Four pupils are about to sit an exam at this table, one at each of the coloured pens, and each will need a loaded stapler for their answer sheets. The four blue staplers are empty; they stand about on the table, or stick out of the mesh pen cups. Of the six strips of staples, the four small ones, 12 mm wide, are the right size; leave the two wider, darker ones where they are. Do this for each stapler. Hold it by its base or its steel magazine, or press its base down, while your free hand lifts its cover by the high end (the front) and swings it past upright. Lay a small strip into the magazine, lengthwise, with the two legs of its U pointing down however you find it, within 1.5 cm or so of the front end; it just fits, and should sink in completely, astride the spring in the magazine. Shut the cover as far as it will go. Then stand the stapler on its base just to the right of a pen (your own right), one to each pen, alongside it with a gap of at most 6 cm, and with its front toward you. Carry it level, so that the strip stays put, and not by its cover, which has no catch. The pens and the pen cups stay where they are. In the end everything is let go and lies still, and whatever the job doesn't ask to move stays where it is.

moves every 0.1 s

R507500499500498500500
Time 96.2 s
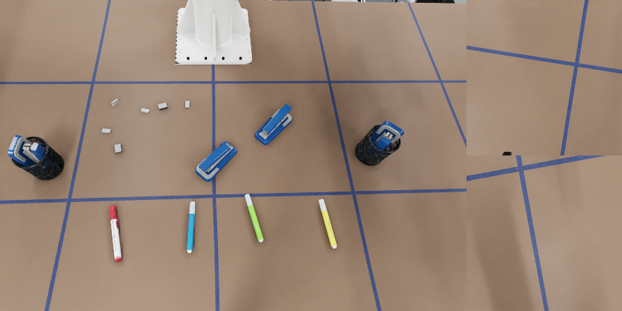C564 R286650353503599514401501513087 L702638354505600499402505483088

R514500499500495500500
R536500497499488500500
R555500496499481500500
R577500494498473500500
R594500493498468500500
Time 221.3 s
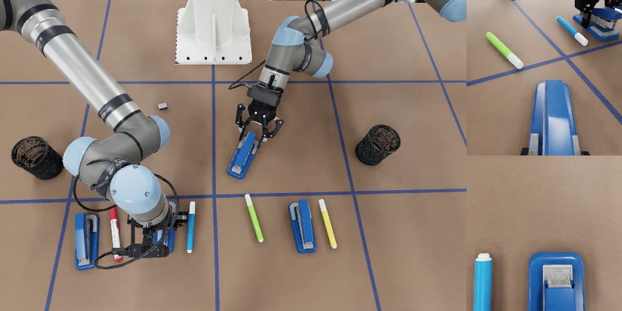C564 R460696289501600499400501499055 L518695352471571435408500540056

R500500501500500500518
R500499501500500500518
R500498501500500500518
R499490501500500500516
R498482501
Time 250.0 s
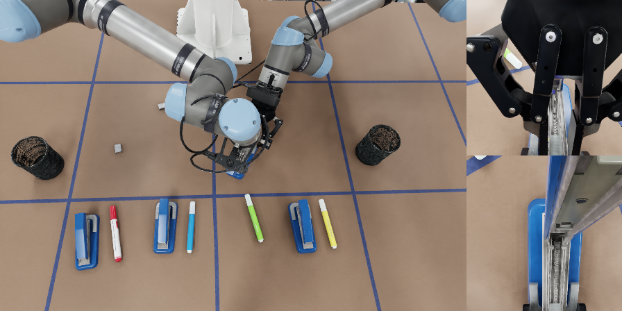C564 R516688351516592535409500541024 L517695352471571435408499540056

R499499498 L502502500
L502502500
L502502500
L502502500
L502502500
L502502500
R500495500 L502502500
R500491500 L502502500
R499475496498500501480 L502502500
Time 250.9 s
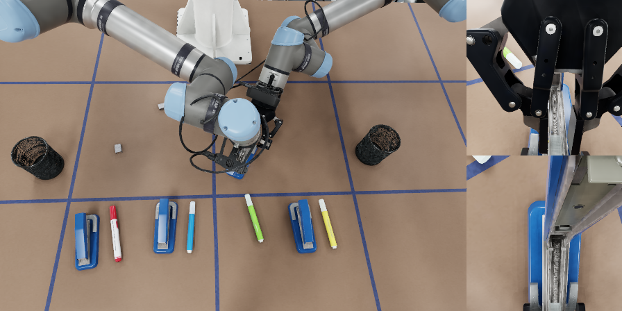C564 R516687351516592535409500541024 L517695352471571435408499540056

R496461492497500501480 L502502500
R490443478493500503480 L502502500
R484429466489500505490 L502502500
R475431447482500508493 L502502500
R467438432477500510500 L502502500
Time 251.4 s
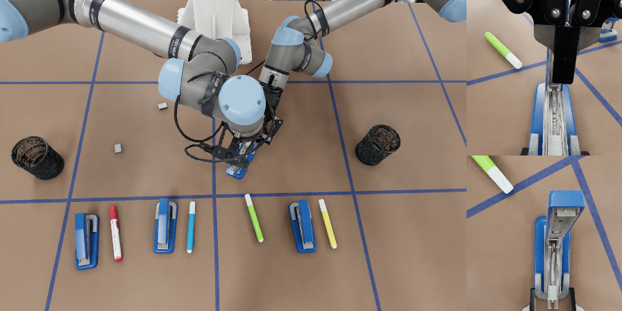C564 R513670343512596526409500541004 L517695352471571435408499540056

R460458416474500512500 L502502500
R456475405472500513500 L502502500
R458495405474500512496 L502502500
R460511409477500510514 L502502500
R467529426483500508500 L502502500
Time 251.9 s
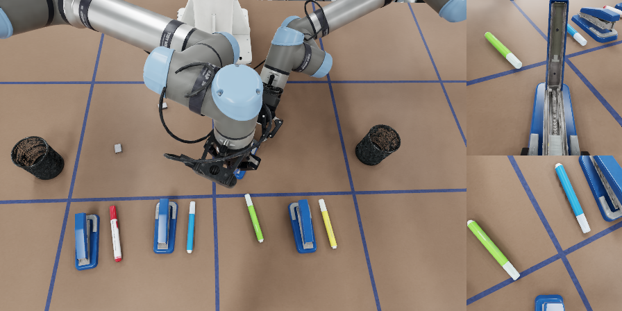C564 R501664316500600500409500541002 L517695352471571435408499540056

R475542443488500505500 L502502500
R484545465493500503500 L502502500
R492545481496500502491 L502502500
R500528501498500501486 L502502500
R508513516500500500486 L502502500
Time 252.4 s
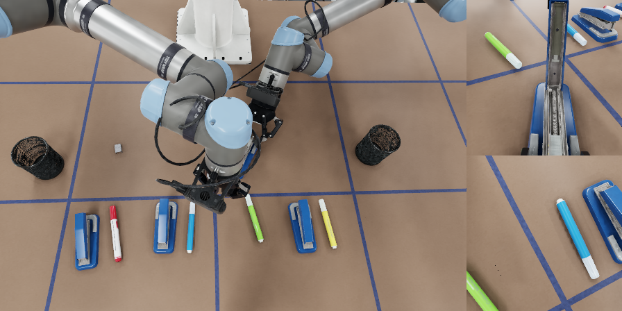C564 R496676305496600492409500541012 L517695352471571435408499540056

R515493533502499499486 L502502500
R520478544503499498500 L502502500
R522472553506500497500 L502502500
R524471558508500497500 L502502500
R525478560510500496500 L502502500
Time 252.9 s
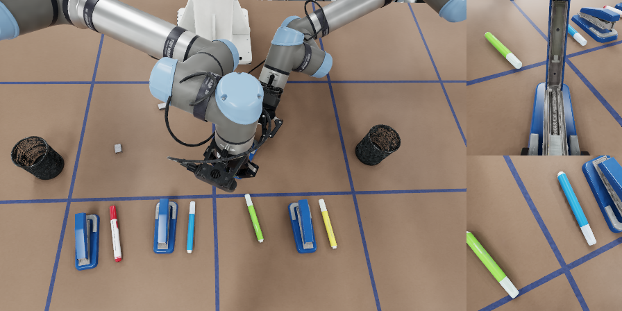C564 R502670318499600496409501541003 L517695352471571435408499540056

R525485561511500495496 L502502500
R526497562512500495514 L502502500
R526506562513500494500 L502502500
R525518560513500494500 L502502500
R524527558514500494500 L502502500
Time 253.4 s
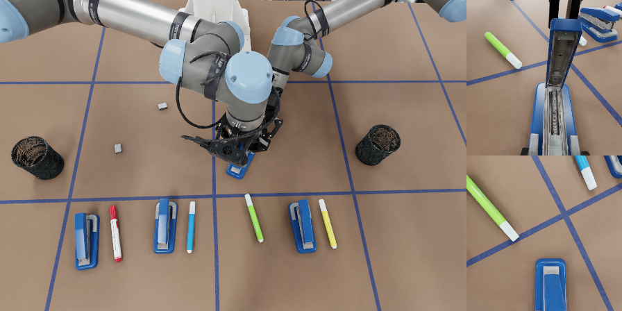C564 R509668333504600507409501541013 L517695352471571435408499540056

R522535552513500495491 L502502500
R519540546513500495486 L502502500
R514538536511500496486 L502502500
R510534528509500496486 L502502500
R506526520507500497500 L502502500
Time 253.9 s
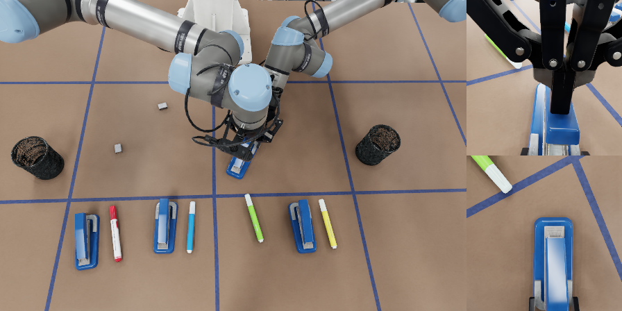C564 R515678347510597520409501541003 L517695352471571435408499540056

R504519514505500498500 L502502500
R502513509503500499500 L502502500
R501509506 L502502500
R500506504 L502502500
R500504503 L502502500
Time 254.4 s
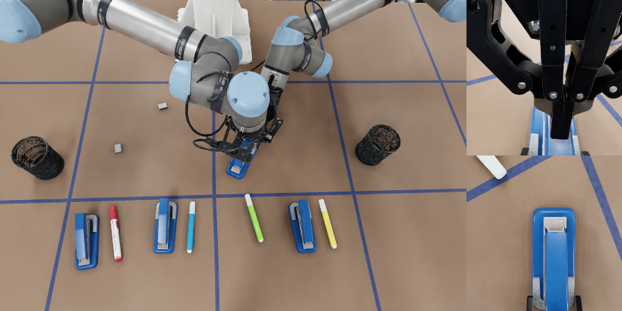C564 R516682349511597523409501541003 L517695352471571435408499540056

R500503503 L502502500
R500502503 L502502500
R500502502 L502502500
L502502500
L502502500
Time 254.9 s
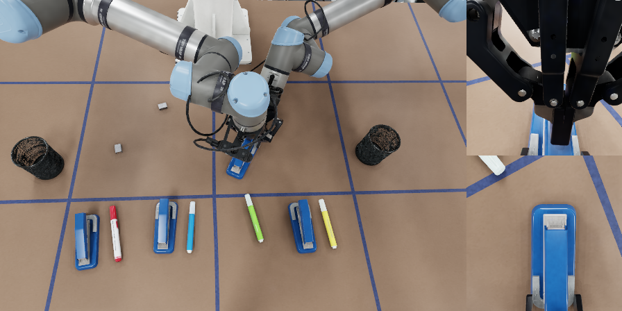C564 R516683350511597523409501541004 L517695352471571435408499540056

L502502500
L502502500
L502502500
L502502500
R499495499 L502502500
R499490499 L502502500
R490479501500500500540 L502502500
R481469503500500500540 L502502500
R460461506500500500540 L502498500
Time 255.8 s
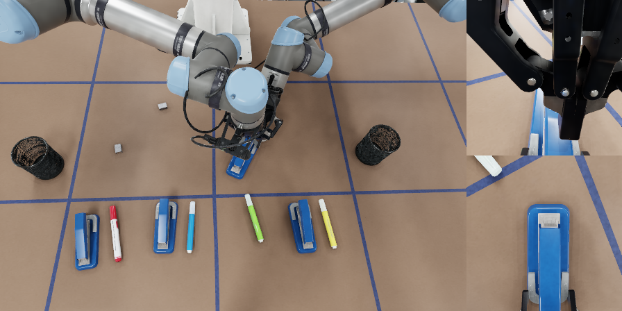C564 R514679351511597524409500541010 L517695352471571435408499540056

R442456510500500500540 L502495500
R422455514500500500527 L499488493500497499490
R408456518500500500512 L494482485500493500490
R398460523 L484480467500485500490
R391464528 L475479450499478501490
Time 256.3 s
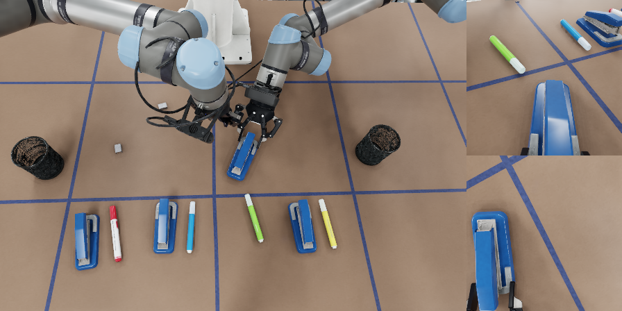C564 R491667356510597524409500541044 L516692349475571434406500535056

R389469533 L466483432499470501490
R389473536 L460488419499463500490
R398478536 L459492411499462500490
R406481534 L460494407499461500490
R426485527 L469497409499468500490
